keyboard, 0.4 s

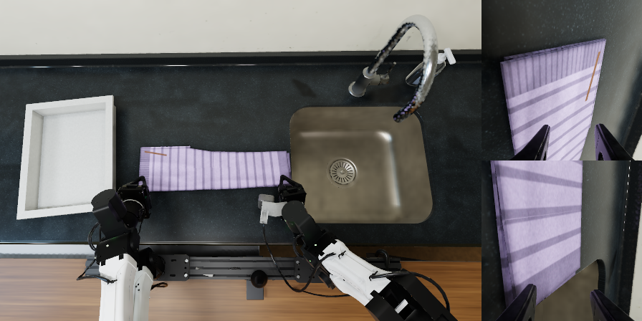R 103 861 148, -22 56 80, -2 -82 57, 33. L -306 843 142, 1 68 73, 0 -73 68, 34. Camera 915, -3 97 24, 100 3 0

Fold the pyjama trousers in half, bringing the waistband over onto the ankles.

R> d24 r33 w13 e7 j5 L> a3 r9 s1 e4 j4
